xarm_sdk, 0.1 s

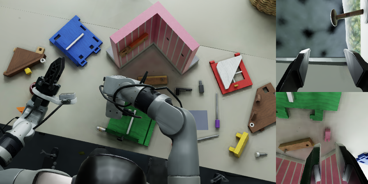R 312 60 52, 26 -2 -97, 3 100 -1, 21. L 319 233 168, 92 -29 27, 33 17 -93, 56. Camera 77 -32 936, 25 5 -97, 20 -98 0
right.set_servo_cartesian([311.8, 59.8, 52.3, -179.4, 15.1, 178.4])
right.set_gripper_position(219)
left.set_servo_cartesian([319.0, 232.8, 167.9, -73.9, 14.8, -103.5])
left.set_gripper_position(572)

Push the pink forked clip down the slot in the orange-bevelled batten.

right.set_servo_cartesian([312.0, 60.5, 51.2, -179.6, 14.8, 178.2])
right.set_gripper_position(217)
left.set_servo_cartesian([319.0, 232.8, 167.8, -73.8, 14.9, -103.4])
left.set_gripper_position(588)
